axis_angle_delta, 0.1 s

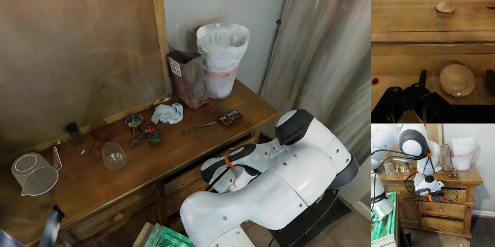R 461 147 -187, 30 46 -83, -83 56 0, 76. Camera -198 -13 860, 62 30 -73, 42 -91 -1

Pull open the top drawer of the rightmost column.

position: -0.1 -0.2 -0.1; rotation: -0.80 0.47 0.37 0.2; gripper: 7.7
